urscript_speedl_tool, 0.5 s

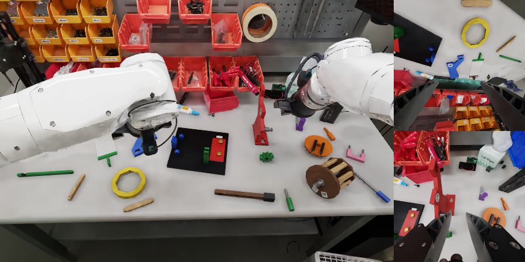R 288 508 525, -2 86 51, 100 2 0, 29. L -157 468 430, -29 83 47, -92 -10 -39, 82. Camera 672, 0 74 67, 100 0 0

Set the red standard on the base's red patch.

speedl(in_tool([0.025, -0.073, 0.029, -0.07, -0.01, 0.04]), a=5) # right
rq_move(171) # right
speedl(in_tool([0.000, 0.000, 0.000, 0.00, 0.00, 0.00]), a=5) # left
rq_move(2) # left
